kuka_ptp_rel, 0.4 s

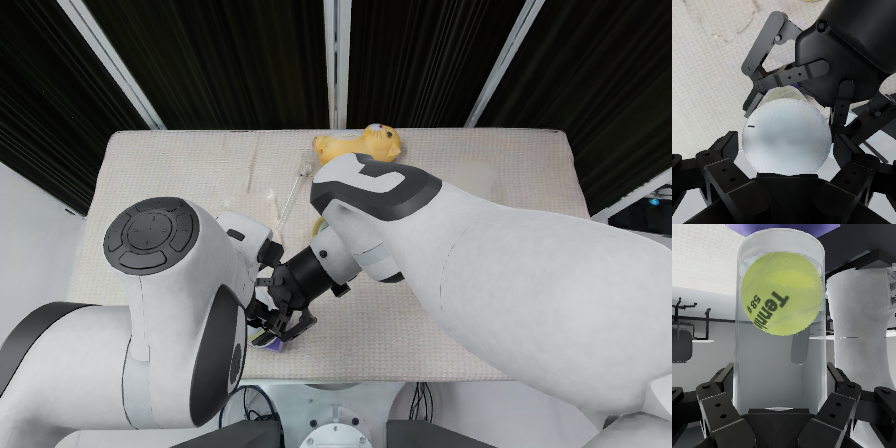R joints 28 11 -2 -139 76 102 -14, 282 138 199, -51 81 -31, -85 -53 1, 72. L joints 11 -49 -33 -163 -27 116 -20, 283 134 247, 0 0 -100, -41 -91 0, 85. Camera 179 1 848, 38 -1 -92, 0 -100 1

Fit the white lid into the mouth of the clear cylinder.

R: PTP_REL {A1 -0.06, A2 2.00, A3 0.02, A4 0.52, A5 0.31, A6 0.28, A7 -1.41}
R: GRIP(32.3)
L: PTP_REL {A1 0.59, A2 -2.49, A3 2.72, A4 4.36, A5 2.29, A6 -6.60, A7 -0.32}
L: GRIP(85.0)
